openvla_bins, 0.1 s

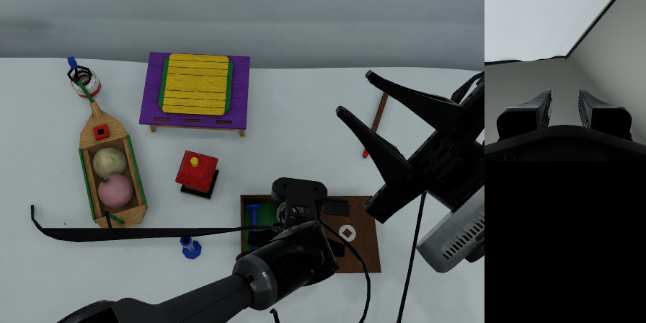R 101 -49 346, -80 -59 -7, -58 75 34, 30. L 84 131 710, 3 11 99, -99 -12 5, 25. Camera 791, 0 -36 -93

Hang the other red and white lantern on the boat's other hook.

128 128 128 128 128 128 77 129 128 127 129 128 129 66
